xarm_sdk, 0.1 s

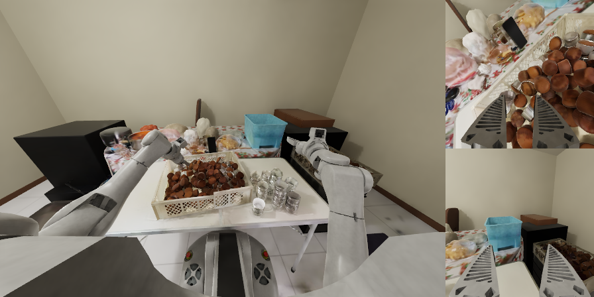R 390 -410 325, 95 -29 -14, -29 -96 0, 119. L 451 278 149, 67 -6 -74, -48 -80 -36, 65. Base. Camera -244 24 601, 89 0 -46, 0 -100 -1
right.set_servo_cartesian([390.2, -409.5, 325.5, 179.9, -82.0, -16.9])
right.set_gripper_position(842)
left.set_servo_cartesian([451.2, 278.3, 149.1, -153.8, -34.4, -46.3])
left.set_gripper_position(463)
base.move(0.0, 0.0, 0.0)

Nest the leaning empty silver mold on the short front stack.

right.set_servo_cartesian([390.2, -409.6, 325.5, 179.5, -82.0, -16.5])
left.set_servo_cartesian([465.2, 298.1, 143.5, -152.3, -32.0, -44.6])
left.set_gripper_position(464)
base.move(-0.2, 0.2, 0.0)
